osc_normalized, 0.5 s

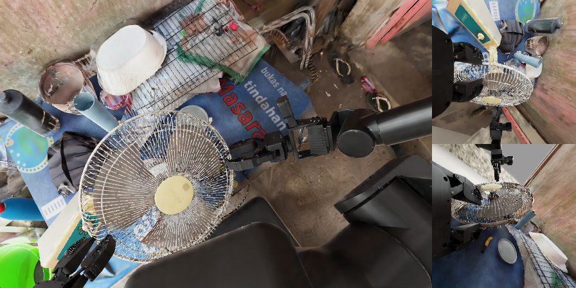R 272 -162 132, 42 85 -31, 48 -50 -72, 53. L 268 204 209, 46 -61 -64, -45 -78 43, 40. Camera 157 -37 793, 24 -17 -95, -57 -82 1

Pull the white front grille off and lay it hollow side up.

[-0.098, -0.022, 0.111, 0.237, -0.058, 0.184, 0.17, -0.093, -0.029, 0.107, -0.236, 0.023, -0.199, 0.39]
